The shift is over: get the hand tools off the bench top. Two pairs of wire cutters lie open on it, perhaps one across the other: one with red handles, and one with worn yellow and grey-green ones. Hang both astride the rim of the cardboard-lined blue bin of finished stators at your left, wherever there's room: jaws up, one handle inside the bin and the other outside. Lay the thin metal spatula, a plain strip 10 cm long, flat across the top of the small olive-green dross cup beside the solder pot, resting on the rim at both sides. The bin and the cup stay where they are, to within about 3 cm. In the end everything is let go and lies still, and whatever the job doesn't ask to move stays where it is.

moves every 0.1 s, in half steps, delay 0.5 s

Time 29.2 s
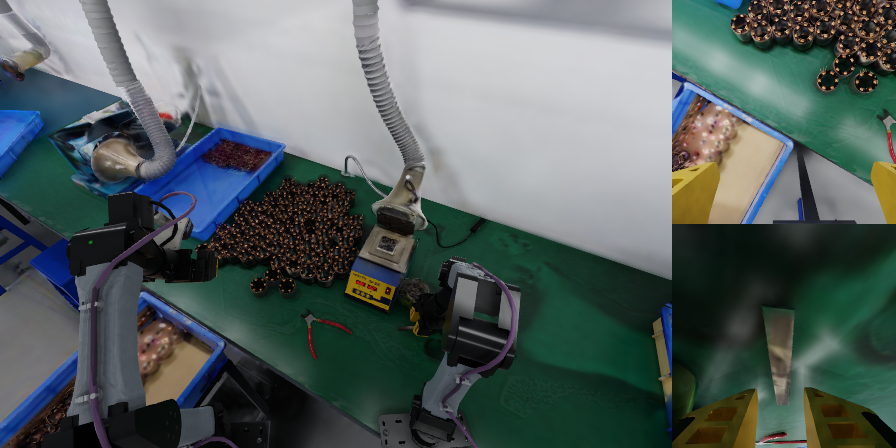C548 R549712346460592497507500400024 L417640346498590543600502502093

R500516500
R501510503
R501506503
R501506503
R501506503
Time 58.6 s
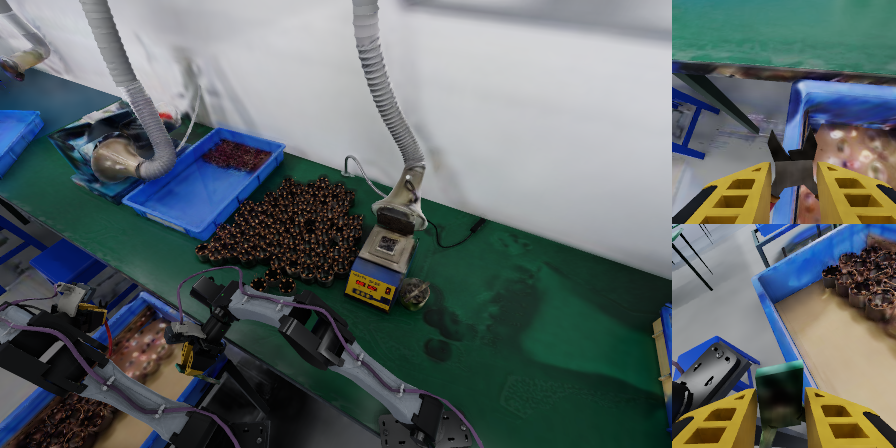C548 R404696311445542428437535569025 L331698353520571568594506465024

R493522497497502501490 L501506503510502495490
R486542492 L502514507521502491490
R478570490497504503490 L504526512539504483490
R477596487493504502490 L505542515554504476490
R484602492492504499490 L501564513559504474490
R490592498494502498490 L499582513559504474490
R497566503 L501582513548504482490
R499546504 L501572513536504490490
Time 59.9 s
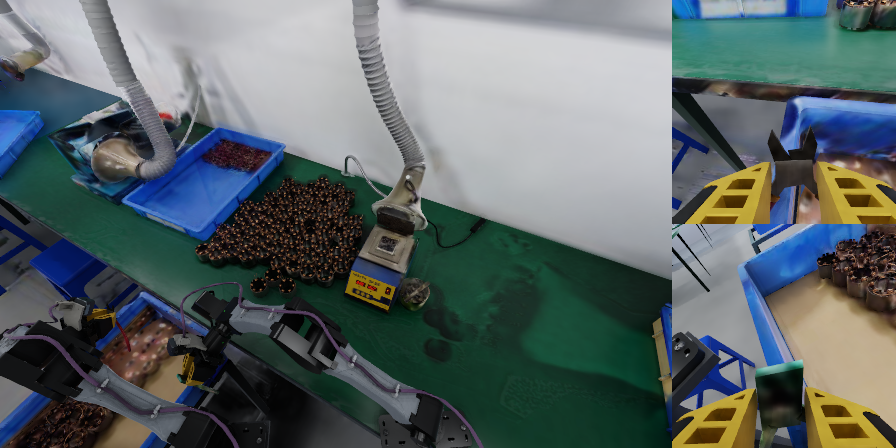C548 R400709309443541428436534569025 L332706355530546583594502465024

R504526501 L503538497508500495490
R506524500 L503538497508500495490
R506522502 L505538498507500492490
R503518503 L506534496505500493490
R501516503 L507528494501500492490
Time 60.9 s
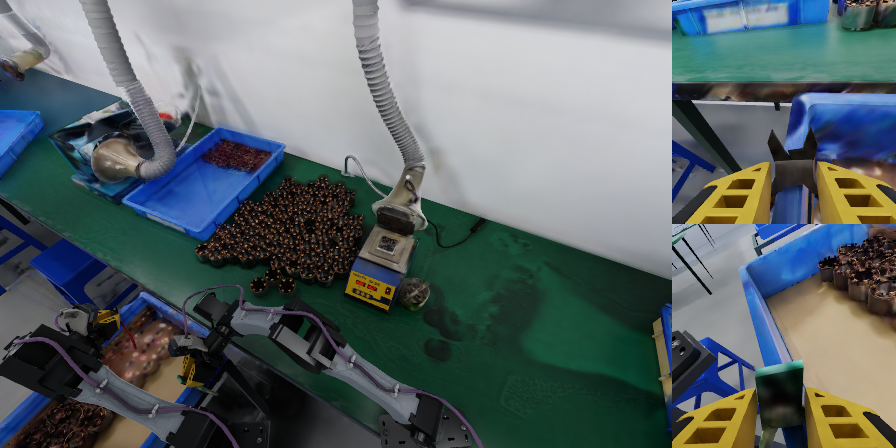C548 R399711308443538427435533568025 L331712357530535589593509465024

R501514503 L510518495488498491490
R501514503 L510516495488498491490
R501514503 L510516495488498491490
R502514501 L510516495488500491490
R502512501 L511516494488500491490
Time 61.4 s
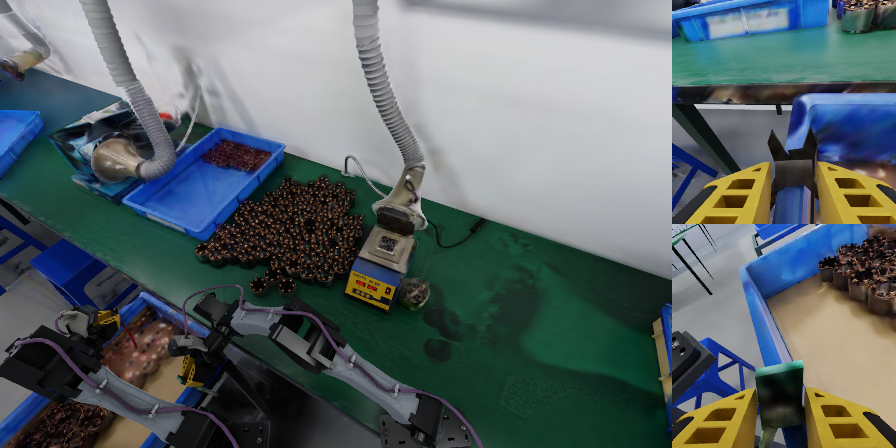C548 R399711308443538427435533568025 L331712357530533590593511465024

R502512501 L511516494488500491490
R503512503 L510516495488500491490
R502512501 L510514495490500492490
R502512501 L510514495490500492490
R502512501 L509514493490500492490
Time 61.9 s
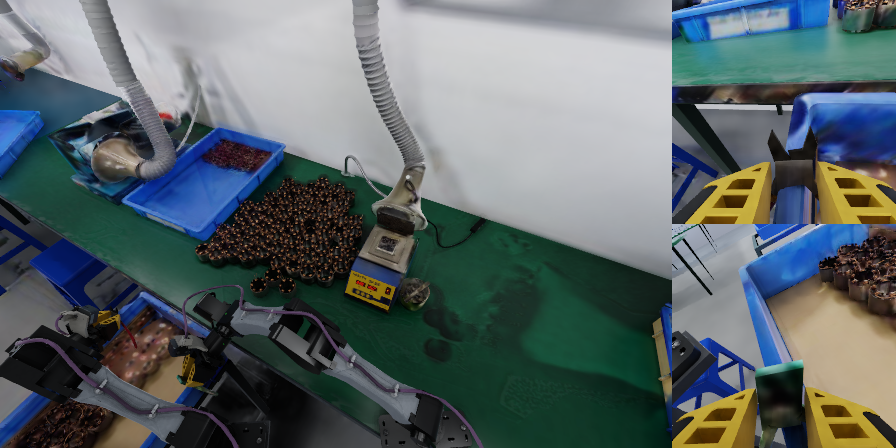C548 R399711308443538427435533568025 L331713357530533590593511465024

R503512503 L509514493490500492490
R503512503 L509514493490500492490
R502512501 L510514495490500492490
R502512501 L510514495490500492490
R502512501 L508514495490500492490
R504512501 L509514493490500492490
R502512501 L509514493490500492490
R501508503 L508510495490500492490
R501504503 L506506496490500492490
R501504503 L506508496490500492490
R501504503 L506510496490500492490
R502504501 L508510497492500493490
R502504501 L508510497494500493490
R501504503 L508510497494500493490
R501504503 L508510497494500493490
R502504501 L508510497494500493490
L508510497494500493490
R502504501 L506510496494500493490
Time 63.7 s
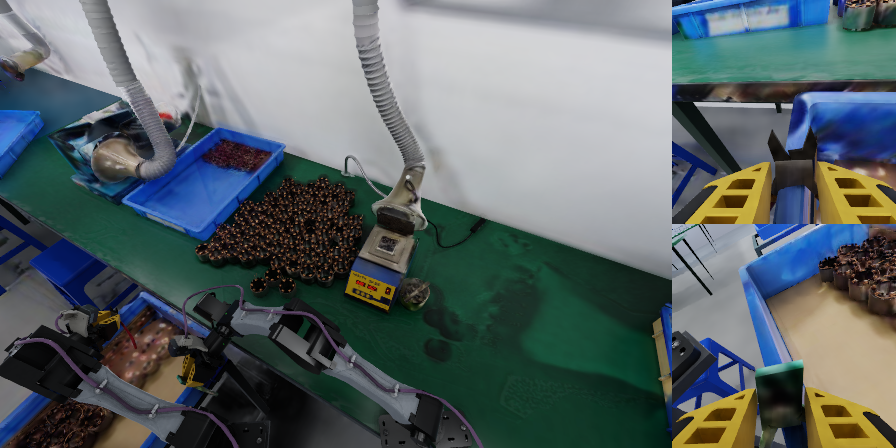C548 R399711308443537427435533568025 L331712357530534589593510465024

R501504503 L506510496494500493490
L506508496494500493490
L508510497494500493490
L508510497494500493490
L508510497494500493490
L508510497494500493490
L506502496494500493490
L506494496494500493490
L506496496494500493490
L508496497494500493490
L508502497496500494490
L508506497496500494490
L508510497496500494490
L508512497496500494490
L508512497496500494490
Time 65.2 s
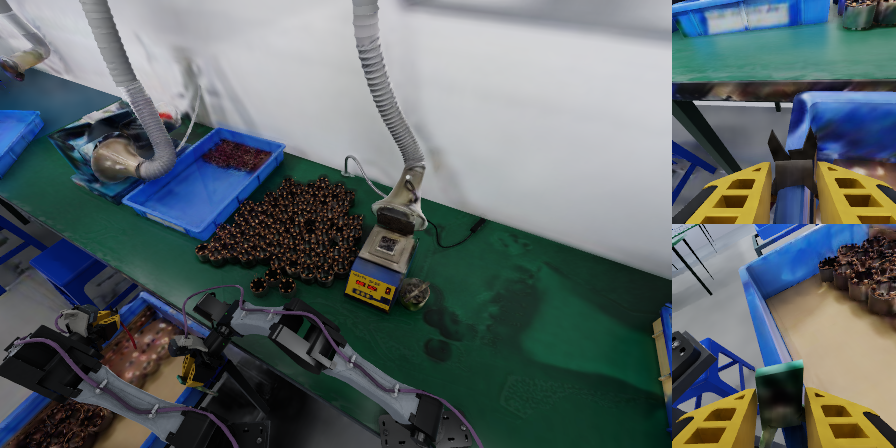C548 R399711308443538427435533568025 L331712357530535589593509465024

L508512497496500494490
L508512497496500494490
L508512497496500494490
L508512497496500494490
L508512497496500494490
L508512497496500494490
L507512498496500494490
L508512497496500494490
L508512497496500494490
L506512496496500494490
L508512497496500494490
L508512497496500494490
R501502503 L503508499496500494490
R500500504 L500502500496500494490
R501500503501502498532 L500502500496500494532
R501500503501502498532 L501502498496500494532
R501500503501502498525 L500500500499500497526
R503478493494496504500 L489480506509500505500
R504472491492494505500 L488480508510500508500
R504474489492494505500 L488480508510500508500
R504474491492494505500 L488480508510500508500
R511452500492494505500 L484458496510500508500
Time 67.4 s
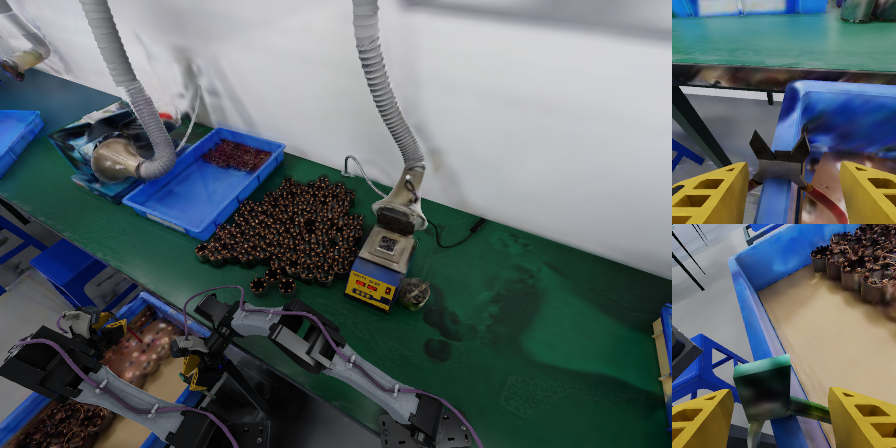C548 R399715310442542430438532571055 L332715356532539587594501465054

R518430509492494505500 L480436484508500507500
R529394524495496502500 L472398466502500511500
R541356539 L467364451496500516500
R545328550495500496500 L467352447488500521500
R535308554502500505500 L473346449482502525500
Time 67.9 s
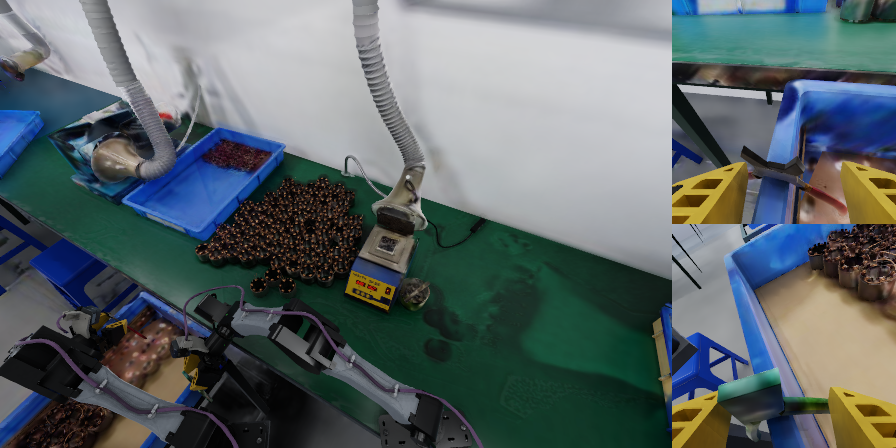C548 R399715310442543431438532572055 L332715355532539586594501465055

R521316536508498512500 L484356464481504527500
R518342515508494512500 L489368474486506527500
R514382503506494511500 L494394483493506523500
R508410501506496513500 L495418490500504522500
R508438501505498510500 L496434494505502519500
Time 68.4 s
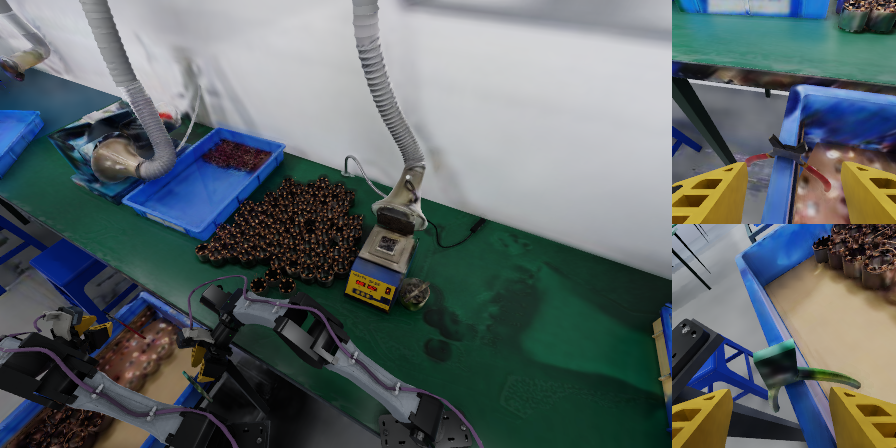C548 R405710313446544428440540570055 L329707349532543584594496466055

R503440503506498513500 L493438495507502520500
R500438504507498516500 L492436499509502521500
R500436506507498516500 L490434498511502521500
R497436507507500516500 L489438500510502519500
R497442507507500516500 L491448501509500514500
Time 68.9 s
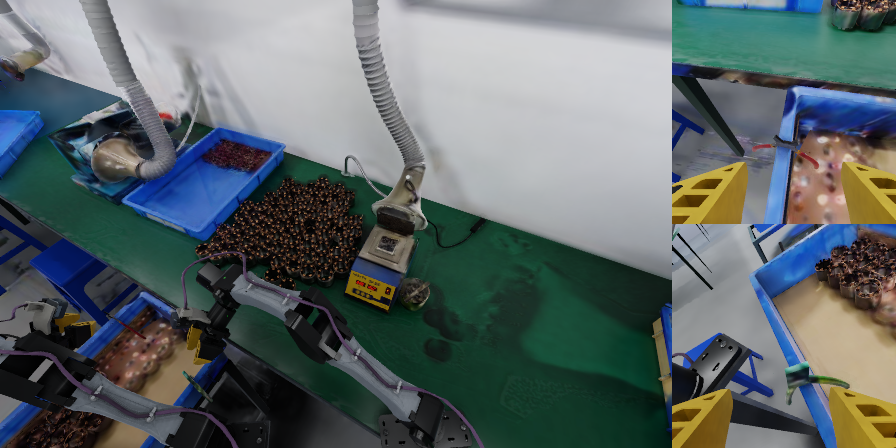C548 R407693318447545429440539570055 L327695345532555577593495465055

R496454505506500513500 L493466502507500509500
R495476502502500507500 L494482504507500505500
R496502500 L496492505
R496514500 L496496505
R496514500
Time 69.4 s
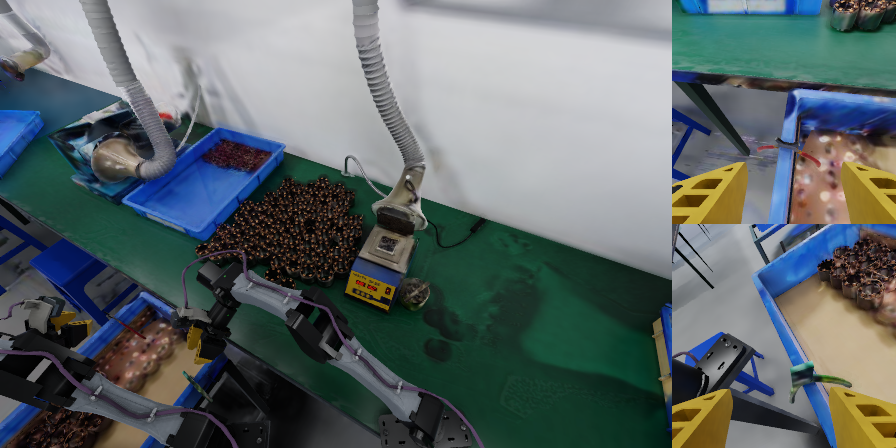C548 R408690318446545429439537570055 L327691344530556577593500464055

R496516500
R496516500 L500506500
R497516501 L503508499
R497516501 L501508498
R498518499 L501508498
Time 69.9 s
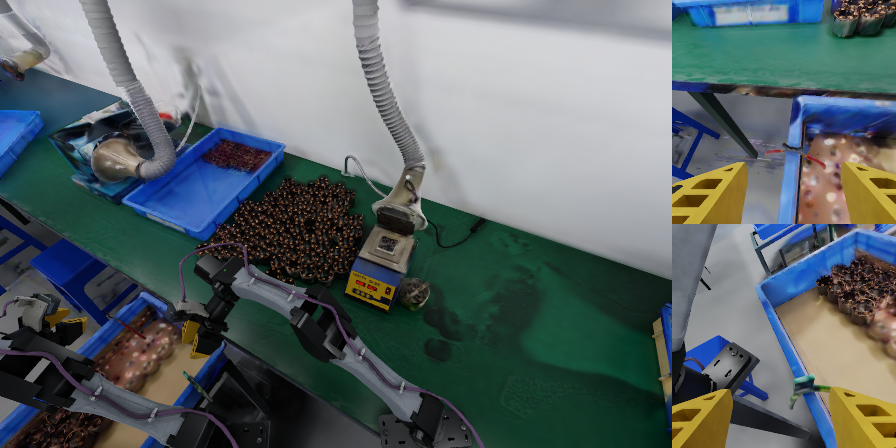C548 R408684318444544430437533570055 L326687344528555579593505464055

R498518499 L503508499
R498516499 L503508499
R500512500 L502508501
R500506500 L502508501
L502508501
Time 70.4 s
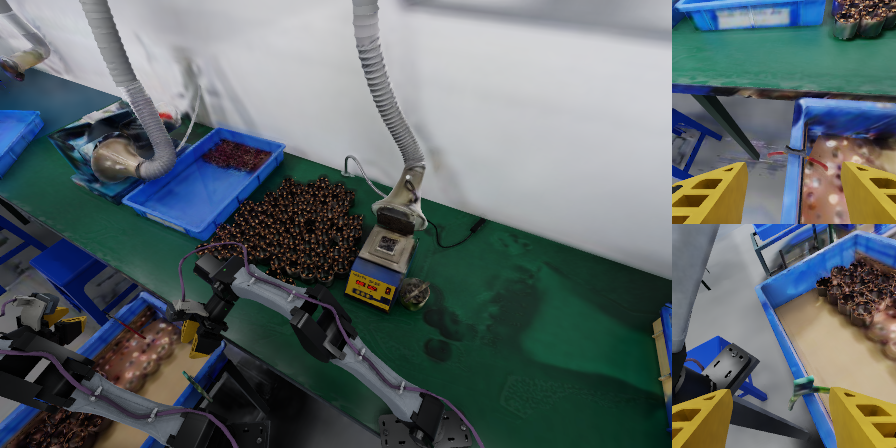C548 R408683318444544430437533570055 L326686344528555579593505464055

L502508501
L502508501
L502508501
L502506501
L500506500
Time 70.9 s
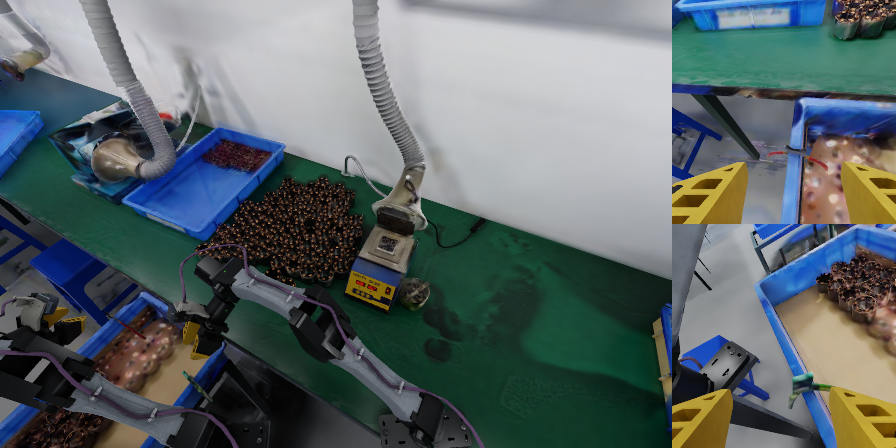C548 R408686318445544429438534570055 L326686344528555579593505464055

L500504500
hold
hold
hold
hold
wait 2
